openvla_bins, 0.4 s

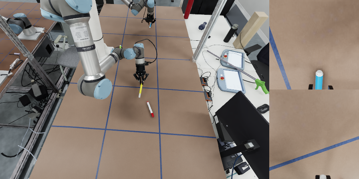R 60 -54 1186, 9 92 38, 93 6 -37, 15. L 197 -834 1755, 8 27 96, -97 -20 14, 31. Camera 1010, 1 -57 -82

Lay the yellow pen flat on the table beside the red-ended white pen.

126 199 91 106 88 133 0 128 128 128 128 128 128 88
